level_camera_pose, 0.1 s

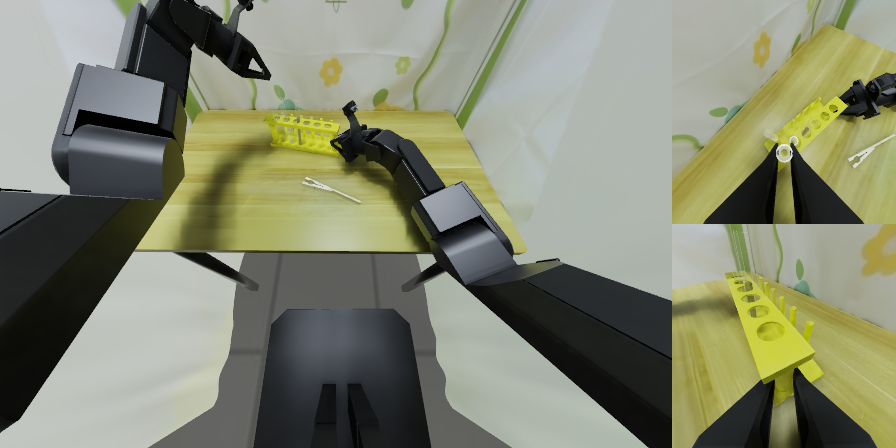R 1 383 513, -70 38 60, 65 0 76, 20. L -177 224 560, 58 70 41, 60 -2 -80, 13. Base. Camera 426, 0 87 49, 100 -1 0
R500596378430538560565500576020 L456556390558570541560498420013 B500500500

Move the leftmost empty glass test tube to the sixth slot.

R500595379430538561566500575015 L458550389561568540559494419008
